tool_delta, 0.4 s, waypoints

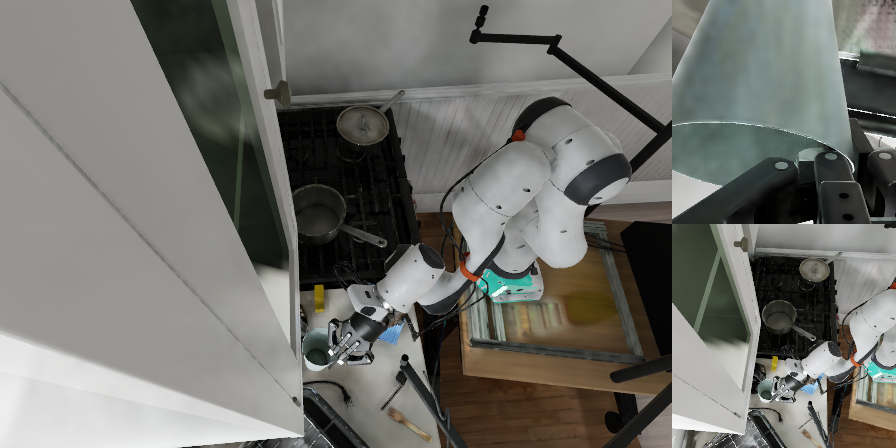R -10 921 181, -60 64 -48, 72 18 -67, 7. Camera 1129, 0 86 51, 100 0 0

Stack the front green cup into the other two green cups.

R438479458500481510493
